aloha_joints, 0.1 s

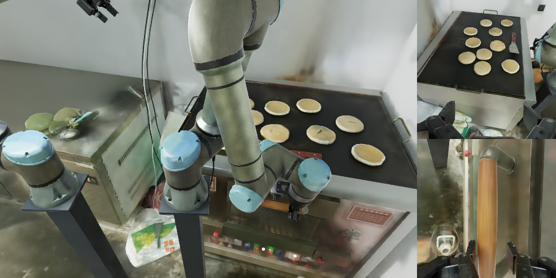R joints -36 -75 146 -153 -72 -23, -2 -600 93, 34 -7 -94, 91 -22 34, 43. L joints 78 -92 87 -93 -133 -100, 482 76 593, -6 -69 -72, -100 8 0, 87. Camera -530 -344 849, 76 5 -65, 4 -100 -2
[1.361, -1.599, 1.511, -1.620, -2.330, -1.739, 1.00, -0.630, -1.315, 2.540, -2.663, -1.261, -0.408, 0.50]

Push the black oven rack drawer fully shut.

[1.361, -1.599, 1.511, -1.620, -2.330, -1.739, 1.00, -0.681, -1.492, 2.507, -2.444, -1.265, -0.461, 0.54]
